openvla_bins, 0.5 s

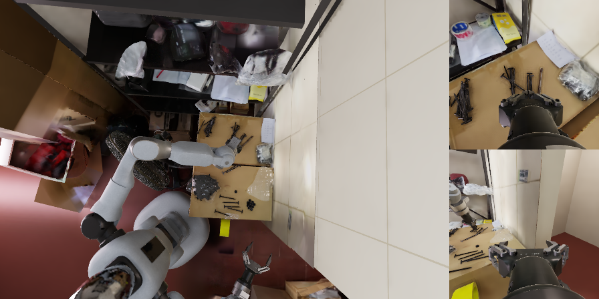R 183 469 1190, 52 -77 38, 84 54 -6, 102. L 75 -44 1402, 27 -26 93, 81 59 -7, 4. Camera 1415, 0 -12 -99

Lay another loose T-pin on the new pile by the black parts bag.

128 128 128 128 128 128 255 128 128 132 127 129 127 47
